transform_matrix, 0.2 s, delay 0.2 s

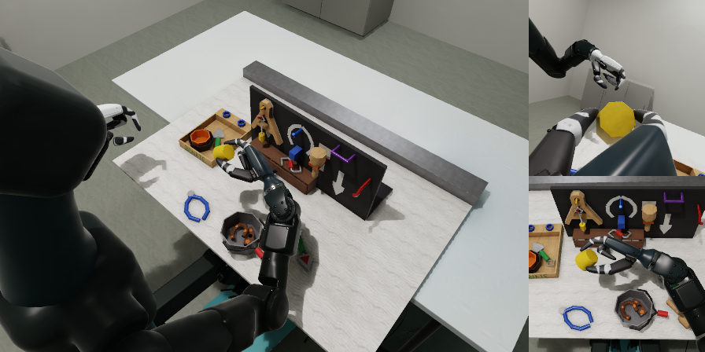R 441 102 241, -37 92 11, 90 33 28, 41, tips -5 62 201, 1 118 198, -12 80 139, -35 88 135, -57 99 133. L 337 350 215, 32 -65 -69, 94 31 14, 26, tips -16 84 185, -7 163 173, 5 111 123, 28 117 119, 51 127 115. Camera 28 -422 942, 47 43 -77, 67 -74 0
right matrix: -0.224 0.901 -0.371 0.441 -0.201 0.330 0.922 0.102 0.954 0.282 0.107 0.241; gripper: 0.041; thumb: -0.005 0.062 0.201; index: 0.001 0.118 0.198; middle: -0.012 0.080 0.139; ring: -0.035 0.088 0.135; little: -0.057 0.099 0.133
left matrix: -0.117 0.940 0.319 0.337 0.692 0.308 -0.653 0.350 -0.713 0.145 -0.686 0.215; gripper: 0.026; thumb: -0.016 0.084 0.185; index: -0.007 0.163 0.173; middle: 0.005 0.111 0.123; ring: 0.028 0.117 0.119; little: 0.051 0.127 0.115

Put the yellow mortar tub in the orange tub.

right matrix: -0.206 0.923 -0.326 0.441 -0.363 0.237 0.901 0.069 0.909 0.304 0.286 0.269; gripper: 0.000; thumb: -0.005 0.061 0.201
left matrix: -0.116 0.940 0.320 0.337 0.691 0.308 -0.654 0.350 -0.713 0.146 -0.686 0.216; gripper: 0.032; index: -0.007 0.162 0.173
